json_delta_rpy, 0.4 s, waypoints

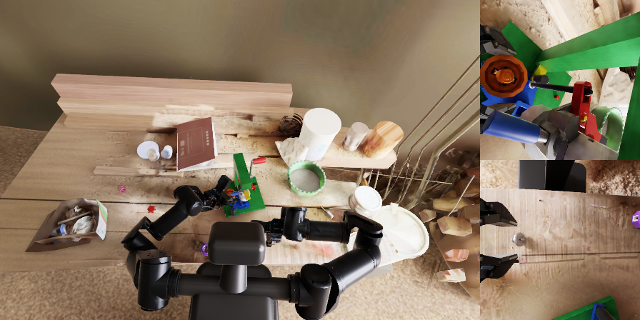R 263 -141 52, -2 26 -97, 100 1 -1, 41. L 476 42 79, 52 -48 -71, -67 -74 1, 69. Camera -110 -7 1276, 56 0 -83, 4 -100 2

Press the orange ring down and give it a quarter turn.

{"right": {"position": {"x": 0.2, "y": 0.0, "z": 0.2}}, "left": {"position": {"x": 2.6, "y": 3.9, "z": 0.9}, "rotation": {"roll": 0.8, "pitch": -0.1, "yaw": -18.1}, "grip": 0.66}}
